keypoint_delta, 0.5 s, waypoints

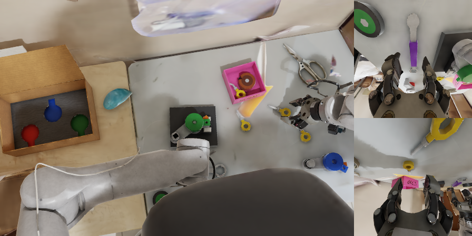R 352 1044 268, -42 89 18, -39 1 -92, 56. L 31 1042 89, -3 100 0, 2 0 100, 51. Camera 1088, 0 97 23, 100 0 0

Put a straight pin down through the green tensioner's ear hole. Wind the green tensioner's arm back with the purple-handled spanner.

R509498508499499506493498499 L504502500496499505497499496
